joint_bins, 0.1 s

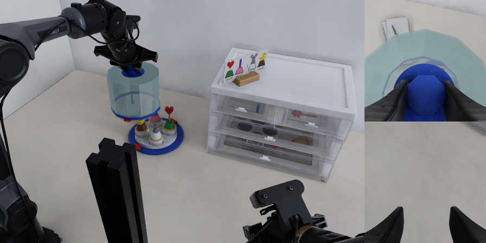R joints 33 41 -13 6 21 -7, 153 -153 150, 52 49 -70, 68 -73 -1, 45. L joints -12 99 -85 13 51 -24, 449 273 246, 53 11 -84, 19 -98 -1, 32. Camera -199 -140 657, 72 30 -62, 38 -93 0

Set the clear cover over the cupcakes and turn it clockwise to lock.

128 128 128 128 128 128 117 126 130 126 128 128 127 38
